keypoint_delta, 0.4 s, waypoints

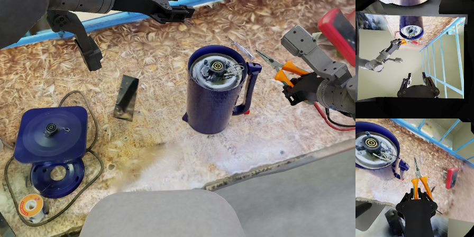R 272 616 466, -18 74 65, 75 -32 57, 16. L 14 383 454, 76 47 44, -50 1 87, 38. Camera 803, 2 85 52, 100 -3 0

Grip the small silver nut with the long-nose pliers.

R504450494505486517472489503 L500500500502499496498500504
